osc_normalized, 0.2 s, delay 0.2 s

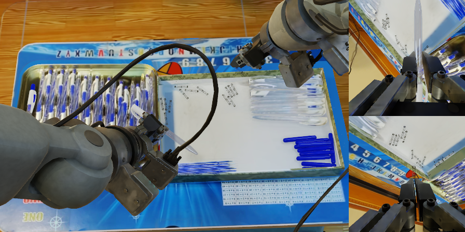R 661 -127 132, 28 38 -88, -74 67 5, 3. L 554 -4 89, 58 -36 -73, -43 62 -65, 9. Camera 88 -18 916, 51 0 -86, -1 -100 0

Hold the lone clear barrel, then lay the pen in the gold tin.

[-0.050, 0.137, 0.054, 0.128, -0.049, 0.033, 1.00, -0.029, 0.027, 0.016, 0.039, -0.093, -0.093, 1.00]
